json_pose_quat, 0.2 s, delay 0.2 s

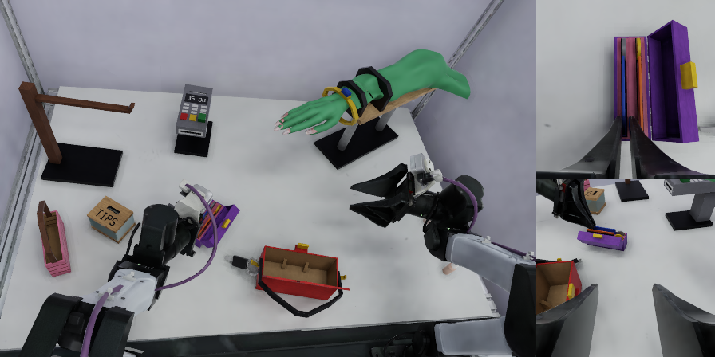R 300 -167 205, 31 95 3, 95 -31 -1, 50. L 308 171 64, 76 -50 -42, -55 -84 0, 8. Camera -118 200 859, 56 -21 -80, -11 -98 18
{"right": {"position": [0.300, -0.167, 0.205], "rotation": [0.426, -0.566, -0.406, -0.577], "gripper": 0.050}, "left": {"position": [0.308, 0.171, 0.064], "rotation": [0.155, 0.809, -0.241, 0.513], "gripper": 0.008}}

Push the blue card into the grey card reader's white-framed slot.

{"right": {"rotation": [0.426, -0.567, -0.406, -0.576]}, "left": {"position": [0.307, 0.172, 0.060], "rotation": [0.151, 0.808, -0.238, 0.517]}}
